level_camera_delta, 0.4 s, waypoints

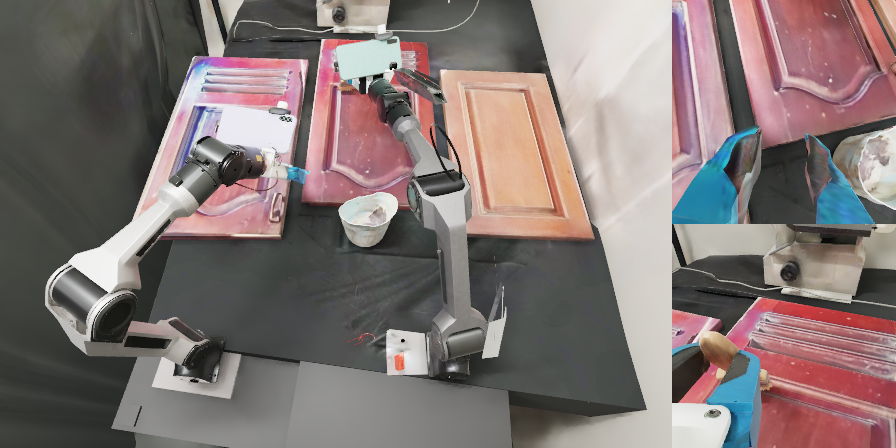R 50 724 892, -20 36 91, 98 0 21, 25. L -91 714 534, 33 77 54, 93 -19 -31, 29. Camera 883, -1 88 48, 100 1 0

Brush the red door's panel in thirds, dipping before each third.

R505505479494500498475 L500500500500500500501
